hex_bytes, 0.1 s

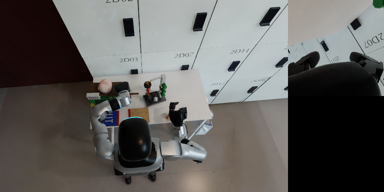R 197 956 415, 47 39 79, -61 -50 61, 57, tips -18 50 129, -20 117 126, -50 44 58. L -115 935 497, 22 97 3, -9 -1 100, 28, tips 9 65 123, 11 101 130, 46 41 54. Camera 1085, -2 89 46, 100 2 0

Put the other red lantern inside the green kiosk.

80080080080080080057680080080080080080080080080078A7F18217EF7FE81BFFF7E885A7EA7EC7B57E7800800800
